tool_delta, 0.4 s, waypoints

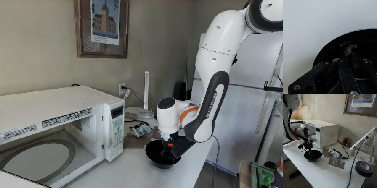R 187 497 589, 23 94 25, -79 33 -52, 19. Camera 522, 2 27 96, 100 -6 0

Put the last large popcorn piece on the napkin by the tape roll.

R496500498501499501501
